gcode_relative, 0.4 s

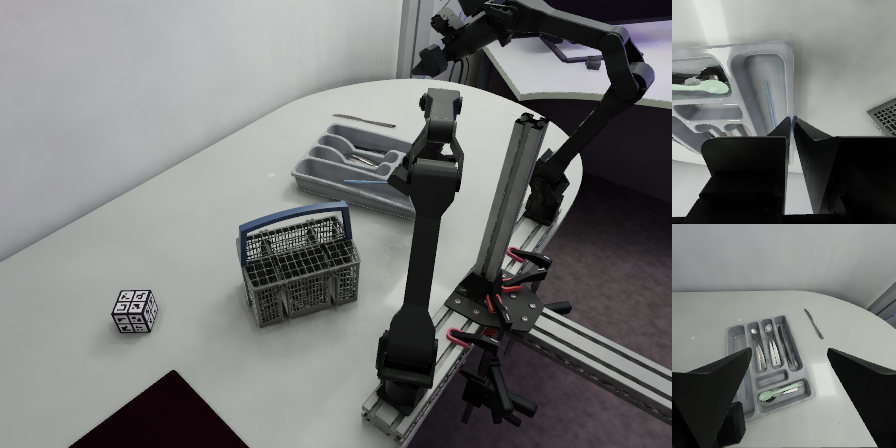R 353 -293 314, 76 1 -65, 0 -100 -1, 86. L 280 -112 108, 37 5 -93, -20 98 -3, 2. Camera -181 690 788, 48 -58 -66, -77 -64 0

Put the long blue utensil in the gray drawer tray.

T2 G91 G1 X27.3 Y-20.3 Z-28.6 A-5.0 B-1.1 C2.9 S0.0
